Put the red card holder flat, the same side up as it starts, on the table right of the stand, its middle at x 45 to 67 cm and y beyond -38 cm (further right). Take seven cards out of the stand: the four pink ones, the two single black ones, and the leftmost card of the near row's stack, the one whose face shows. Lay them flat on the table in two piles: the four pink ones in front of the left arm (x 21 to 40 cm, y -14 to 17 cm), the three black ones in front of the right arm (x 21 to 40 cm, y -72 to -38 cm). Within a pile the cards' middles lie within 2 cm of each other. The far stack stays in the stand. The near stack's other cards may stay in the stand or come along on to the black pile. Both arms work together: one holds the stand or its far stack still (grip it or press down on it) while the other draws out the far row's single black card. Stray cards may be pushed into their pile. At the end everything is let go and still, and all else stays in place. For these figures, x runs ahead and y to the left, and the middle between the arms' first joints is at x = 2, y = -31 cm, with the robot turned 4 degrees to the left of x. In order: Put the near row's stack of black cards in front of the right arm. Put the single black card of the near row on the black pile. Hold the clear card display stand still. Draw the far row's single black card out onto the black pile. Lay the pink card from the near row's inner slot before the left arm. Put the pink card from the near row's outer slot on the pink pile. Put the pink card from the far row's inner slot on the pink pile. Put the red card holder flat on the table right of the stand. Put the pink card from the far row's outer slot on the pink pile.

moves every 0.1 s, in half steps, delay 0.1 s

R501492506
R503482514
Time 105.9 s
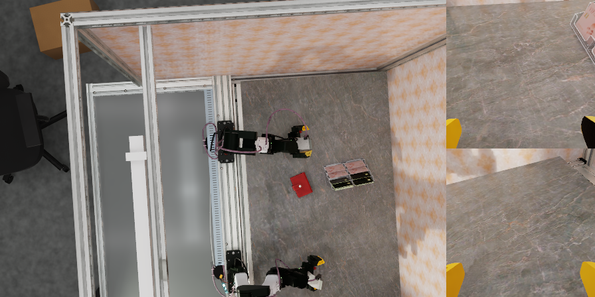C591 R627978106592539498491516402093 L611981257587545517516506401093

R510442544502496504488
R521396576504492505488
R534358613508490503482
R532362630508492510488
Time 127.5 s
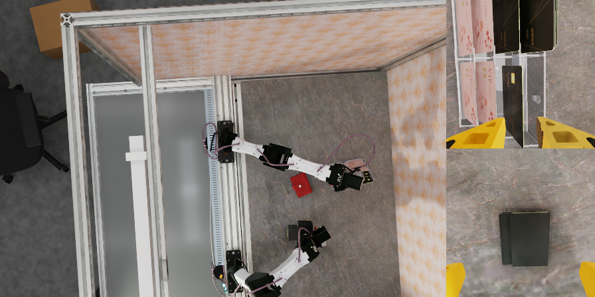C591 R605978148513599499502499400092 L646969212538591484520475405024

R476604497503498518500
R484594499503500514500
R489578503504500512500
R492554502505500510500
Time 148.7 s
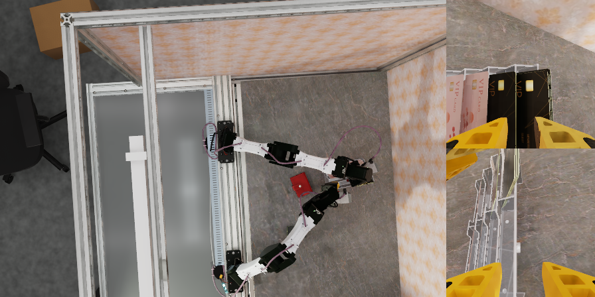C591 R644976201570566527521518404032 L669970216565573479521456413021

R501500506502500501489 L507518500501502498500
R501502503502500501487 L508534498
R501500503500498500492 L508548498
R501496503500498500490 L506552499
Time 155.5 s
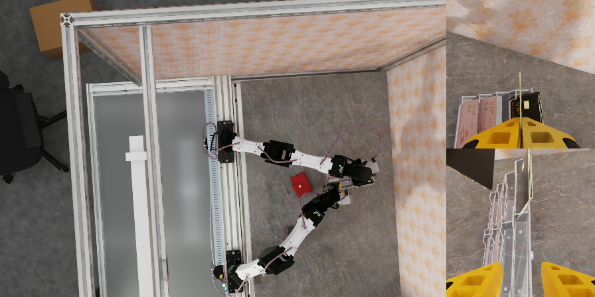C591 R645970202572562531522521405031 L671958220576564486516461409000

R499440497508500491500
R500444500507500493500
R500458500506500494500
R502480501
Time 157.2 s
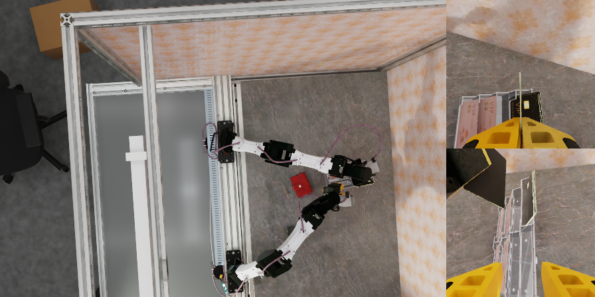C591 R645962202574559533523524406031 L671957220576563486516460410000

R485480422 L476442478496502502500
R474478378 L441448447492506505500
R475470353 L410454421489510507500
R473474345506498494500 L376462388482514506500
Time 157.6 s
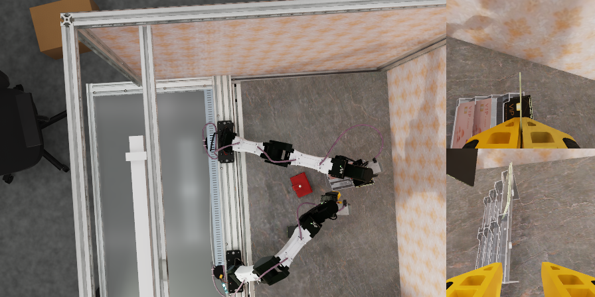C591 R641962189573561530521522405031 L670953218576563484516458411000

R470480350506494494500 L363460371479514504500
R467488355503492495500 L365460372476514501500
R465492359502490497500 L378460378473512498500
R464494360502488497500 L381464384472510497500
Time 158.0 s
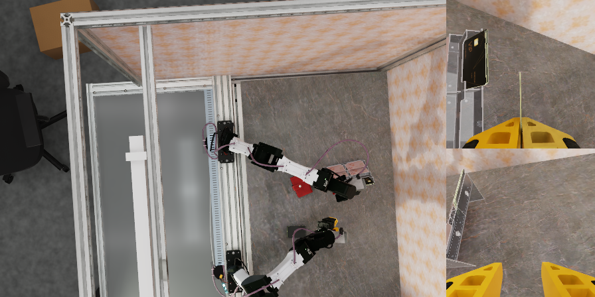C591 R637959161575560528518523404031 L649952198570566473511452413000

R461496361502486497500 L382466387472508497500
R459500362504486498500 L380472386472508497500
R455502367503484499500 L382476387473506495500
R456506381503482499500 L383508393473504495500
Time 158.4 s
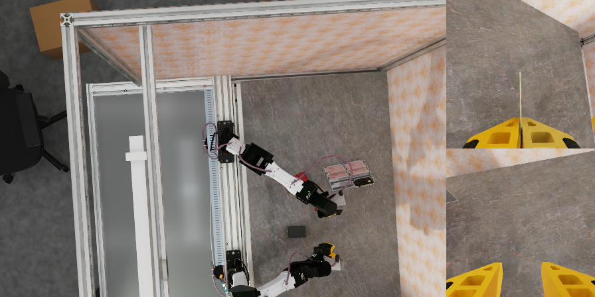C591 R634958136576559527515524404031 L632952180565564460506443418000

R455514394501480503500 L385536396473502495500
R456530435501480506500 L396568405473502495500
R457540467502480508500 L407582410473500495500
R463540499502480508500 L440588433475496491500
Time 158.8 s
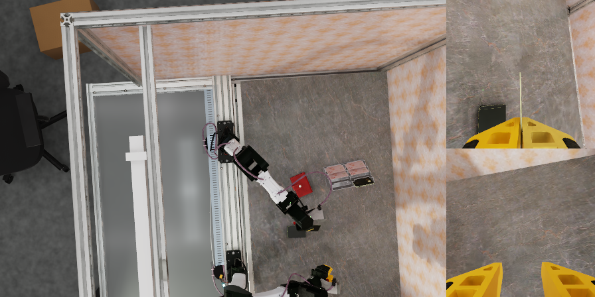C591 R631956112579556526515523404031 L609964159559562448502434425000

R471532513503482507500 L467602451479494492500
R477524511503488507500 L489598479488492493500
R478522510503490507500 L501578494491492492500
R479522508503492507500 L506536499492494490500
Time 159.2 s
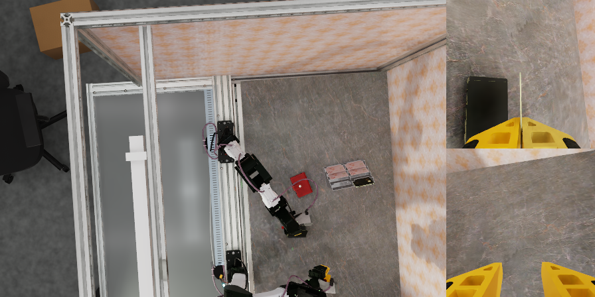C591 R629958112577557530520523405031 L601982151558559443502429429000

R480522506503494507500 L506510499493494489500
R480522506503494507500 L501500503496494491500
R483516504501496506500 L499504506499496494500
R489506503 L495514511
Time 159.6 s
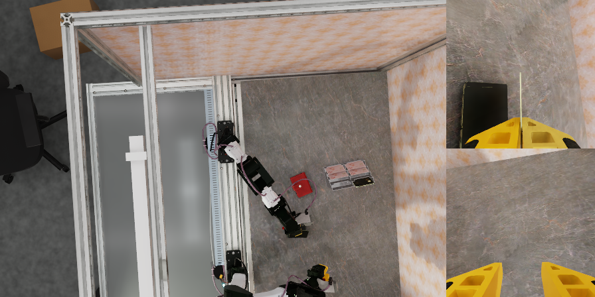C591 R628960113575558532521524405031 L603983150561554441500426433000

R493502503 L493518512
R494502501 L491520511506496499500
R497504501 L494516510506496499500
R498504499 L496510507
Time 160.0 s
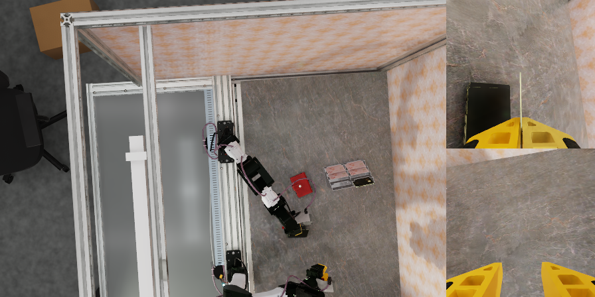C591 R627960113574558533522525406031 L603984151562553442501426432000

L494504501
hold
hold
hold
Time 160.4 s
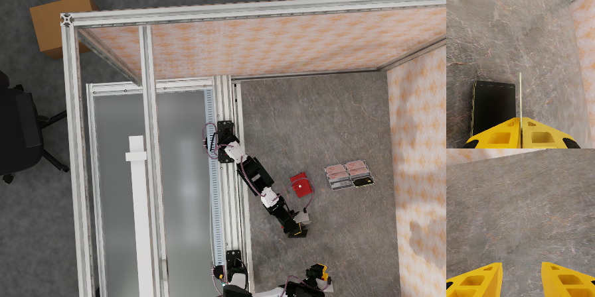C591 R626960113574559533522525406031 L602985151563554444501427432000

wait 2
L501504498
L501508498
L502520497
L501530494
L500526496
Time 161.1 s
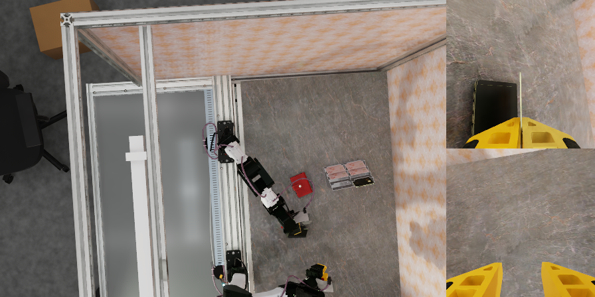C591 R626960113574559533522525406031 L602987151563554444501427431000

L500518496
L502502497498500499518
L502500497498500499518
L501500498498500499512
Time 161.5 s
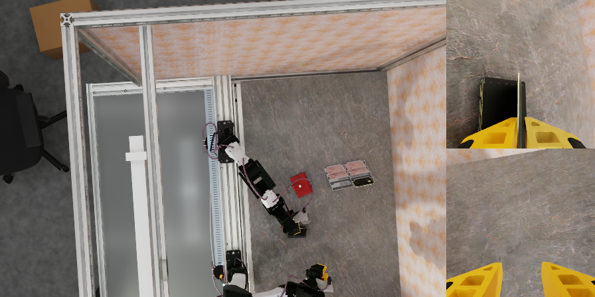C591 R626960113574559533522525406031 L602990151562554444501427431012

hold
L500494507
L501490514
L501468533
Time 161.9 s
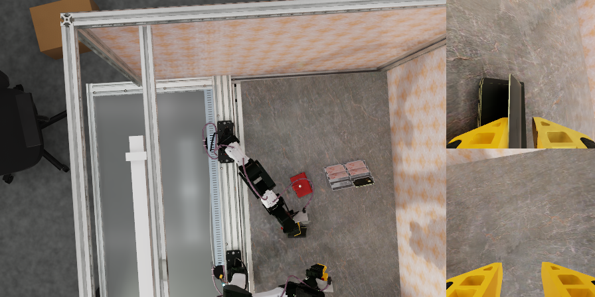C591 R626960113574559533522525406031 L602991151563554444501427431018

L502438546
L509396543498502499500
L518366535
L535368550510504504500
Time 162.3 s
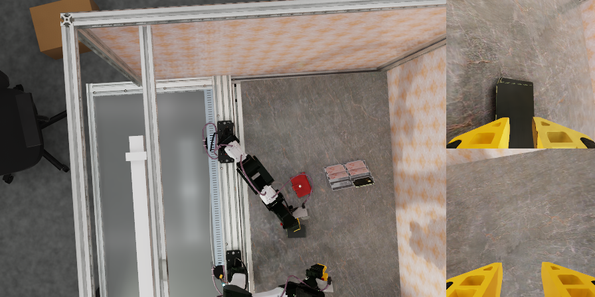C591 R626960113574559533522525406031 L602986157563555446503428431018

L549384565520504513500
L569418597532504520500
L577450623543504526500
L572484638550506533500
